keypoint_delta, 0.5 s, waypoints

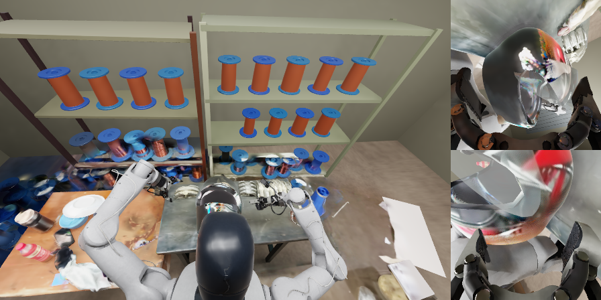R 183 907 461, -88 47 8, 47 84 26, 101. L -260 896 528, 57 82 3, 42 -31 85, 116. Camera 1123, 2 71 70, 100 -3 0

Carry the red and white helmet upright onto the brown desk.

R491523510504468477470478461 L526553506496495508547472492
